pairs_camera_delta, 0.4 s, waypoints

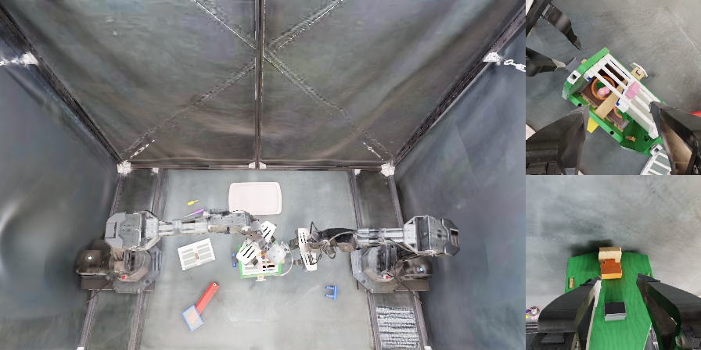R 102 309 1155, -49 48 73, 14 87 -48, 35. L 0 270 1036, 23 63 74, -63 68 -38, 61. Camera 1243, 3 -44 -90

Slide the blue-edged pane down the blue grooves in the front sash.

R: position x=+61 y=+17 z=-24 rotation rx=-2.2 ry=+4.9 rz=-17.9 grip=+1 | L: position x=-101 y=+132 z=-41 rotation rx=+5.6 ry=-4.9 rz=+11.5 grip=+1
